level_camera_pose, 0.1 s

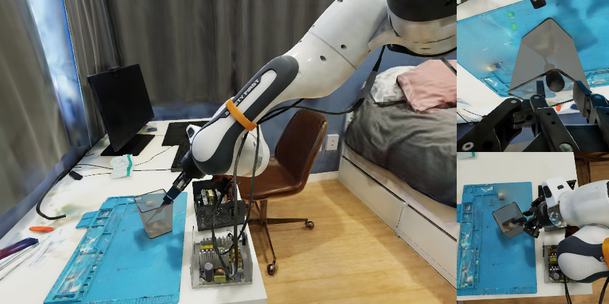R -172 399 622, -61 78 14, -22 0 -97, 32. Camera 535, -1 40 92, 100 2 0
R457600406439578514478500403032

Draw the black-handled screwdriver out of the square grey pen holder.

R456601406438577514476499403032
